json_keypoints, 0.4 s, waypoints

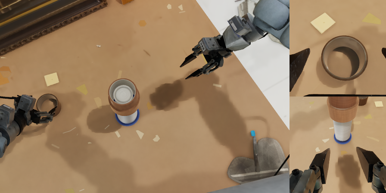R 453 -146 269, -10 74 -67, 99 14 0, 42. L 530 334 79, 57 -42 -71, -60 -80 0, 101. Camera 112 67 1190, 30 -7 -95, -24 -97 0
{"right": {"points": [465.7, -234.4, 348.6, 422.8, -150.1, 268.6, 484.0, -141.6, 268.6]}, "left": {"points": [461.9, 385.2, 163.8, 493.8, 285.9, 79.0, 566.3, 382.6, 79.3]}}

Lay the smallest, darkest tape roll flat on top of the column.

{"right": {"points": [465.8, -234.4, 348.4, 422.8, -150.0, 268.5, 483.9, -141.5, 268.5]}, "left": {"points": [465.6, 383.0, 109.6, 497.1, 283.4, 24.9, 570.2, 380.3, 25.2]}}
